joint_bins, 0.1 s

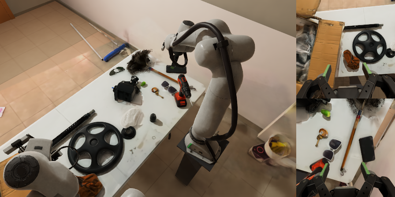R joints 12 0 -50 -134 11 140 -69, 435 -613 203, 16 3 -99, 43 -90 5, 90. L joints 6 -62 5 -161 1 126 11, 347 364 396, 46 2 -89, 0 -100 -2, 90. Camera -98 266 1125, 40 -45 -80, -75 -66 0

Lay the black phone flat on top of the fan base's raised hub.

124 142 130 136 141 125 114 253 128 128 128 128 128 128 128 254
